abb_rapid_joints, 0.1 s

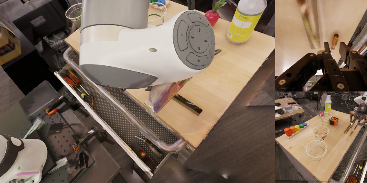R joints -69 18 43 -133 26 125 -135, 443 -90 38, 0 61 -79, -100 1 1, 24. Camera 320 -372 451, 20 46 -86, 71 -68 -20
MoveAbsJ [-69.1,17.8,42.7,-132.6,26.1,125.1,-135.3], vmax, fine, tool0;
g_MoveTo 23.8;

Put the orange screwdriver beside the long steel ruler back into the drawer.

MoveAbsJ [-68.8,0.9,46.2,-142.7,35.3,131.8,-121.5], vmax, fine, tool0;
g_MoveTo 24.1;
